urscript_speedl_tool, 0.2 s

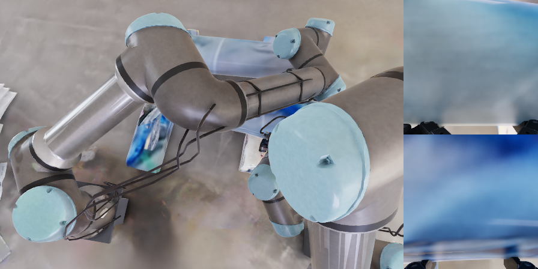R 283 797 196, 48 72 50, 87 -32 -37, 88. L 306 797 291, -8 77 -63, -91 21 37, 88. Camera 937, -2 96 28, 100 2 0

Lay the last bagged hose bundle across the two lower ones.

speedl(in_tool([-0.021, -0.020, -0.002, 0.14, 0.00, 0.07]), a=5) # right
rq_move(0) # right
speedl(in_tool([0.005, 0.025, 0.022, -0.10, -0.01, -0.13]), a=5) # left
rq_move(0) # left
